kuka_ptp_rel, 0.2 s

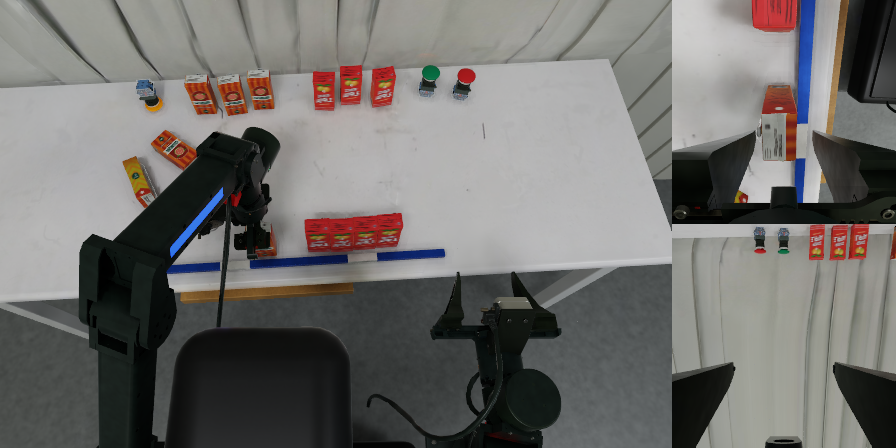R joints -12 12 3 4 -12 -1, 253 -269 261, 100 -1 -8, 1 100 0, 79. L joints -20 132 106 -67 0 -114, 402 91 107, -5 0 -100, -100 -5 5, 52. Camera 61 -48 927, 39 -1 -92, -2 -100 0

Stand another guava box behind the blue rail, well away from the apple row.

R: GRIP(79.6)
L: PTP_REL {A1 1.42, A2 -1.49, A3 3.37, A4 -4.01, A5 0.67, A6 0.24}
L: GRIP(51.8)
